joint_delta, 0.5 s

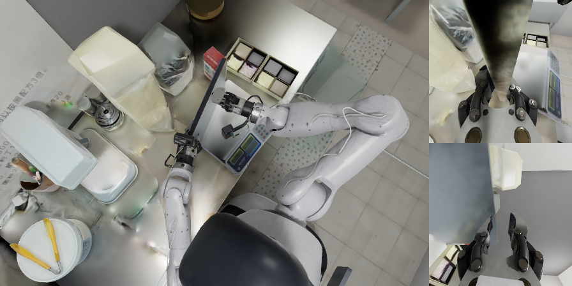R joints -62 33 31 -133 -88 45 7, 411 -380 350, 98 22 -3, 3 0 100, 35. L joints 54 -97 -42 -85 70 -17 -30, 420 -253 225, 36 -90 -25, -93 -37 -1, 13. Camera 201 -83 1214, 13 -18 -98, -82 -57 0

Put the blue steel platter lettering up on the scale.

R632589509472764352416512 L496531551479565517560487
